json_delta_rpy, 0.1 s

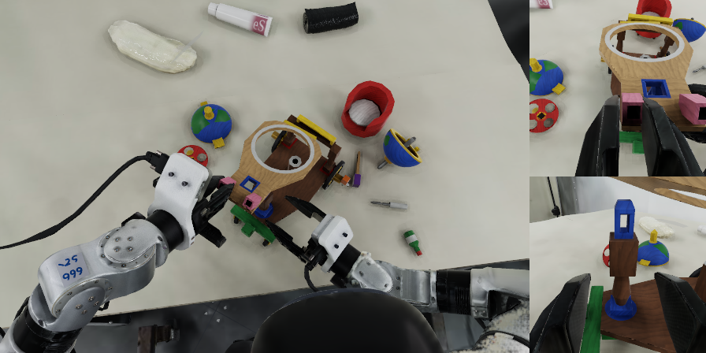R 262 2 103, 72 70 -1, 70 -72 0, 46. L 286 80 195, 63 -61 -48, -67 -74 7, 14. Camera 94 49 686, 37 -5 -93, -13 -99 0

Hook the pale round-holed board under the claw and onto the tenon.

{"left": {"position": {"x": -0.1, "y": -1.9, "z": -0.7}, "rotation": {"roll": 0.6, "pitch": -0.2, "yaw": -0.5}, "grip": 0.00}}
